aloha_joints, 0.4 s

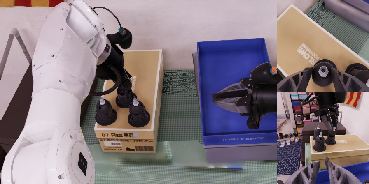R joints 7 -51 -15 -69 82 3 51, 552 -2 213, 17 93 -34, 98 -18 -1, 15. L joints -20 -80 76 -23 -98 33 -71, 644 222 168, 24 -22 -94, -75 -66 -4, 34. Camera -2 3 957, 61 18 -78, 11 -98 -14
[-0.351, -1.391, 1.320, -0.395, -1.709, 0.579, -1.237, 0.38, 0.114, -0.889, -0.261, -1.205, 1.438, 0.056, 0.882, 0.17]

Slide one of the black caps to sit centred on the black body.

[-0.340, -1.391, 1.305, -0.382, -1.695, 0.581, -1.242, 0.26, 0.114, -0.889, -0.261, -1.205, 1.438, 0.056, 0.882, 0.17]
